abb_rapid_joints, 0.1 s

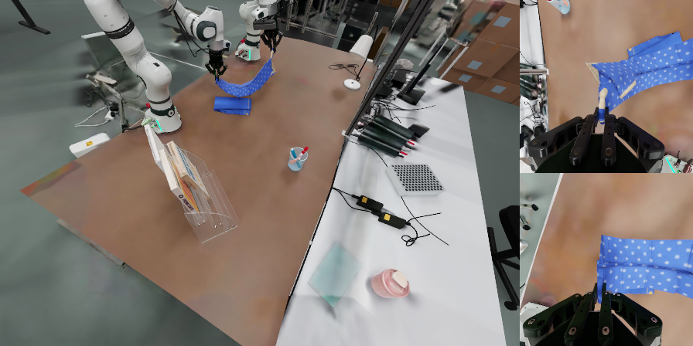R joints 78 -17 -5 -154 -1 134 -42, 117 -166 173, 0 -4 -100, 90 44 -2, 12. L joints -24 13 -38 -98 23 108 16, 386 34 345, 22 9 -97, -97 -9 -23, 12. Camera 857 -1154 869, -20 55 -81, 89 45 9
T_ROB_R: MoveAbsJ [77.7,-17.1,-5.4,-153.8,-1.4,133.9,-42.0], vmax, fine, tool0;
T_ROB_R: g_MoveTo 12.1;
T_ROB_L: MoveAbsJ [-23.7,12.8,-38.0,-98.1,22.6,107.9,16.2], vmax, fine, tool0;
T_ROB_L: g_MoveTo 11.9;

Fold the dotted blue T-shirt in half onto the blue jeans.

T_ROB_R: MoveAbsJ [75.1,-25.5,-7.7,-163.6,-3.7,137.7,-46.0], vmax, fine, tool0;
T_ROB_R: g_MoveTo 0.1;
T_ROB_L: MoveAbsJ [-30.5,21.6,-38.0,-86.1,27.8,100.5,11.0], vmax, fine, tool0;
T_ROB_L: g_MoveTo 0.1;
